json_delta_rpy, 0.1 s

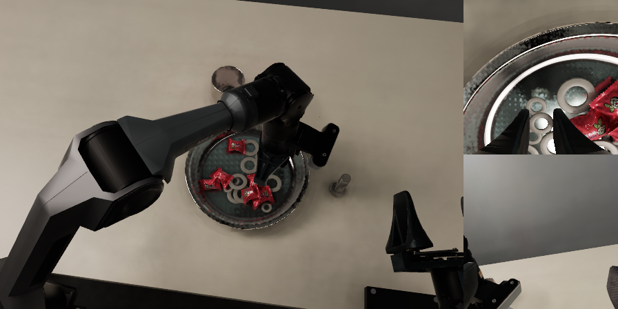R 180 -257 249, 98 20 4, 20 -93 -31, 100. L 310 -62 41, -2 -4 -100, -95 31 0, 18. Camera -13 -19 741, 42 6 -91, 13 -99 0

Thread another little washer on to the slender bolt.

{"left": {"position": {"x": 0.0, "y": 1.2, "z": 2.5}, "rotation": {"roll": -0.2, "pitch": -0.3, "yaw": -0.2}, "grip": 0.12}}
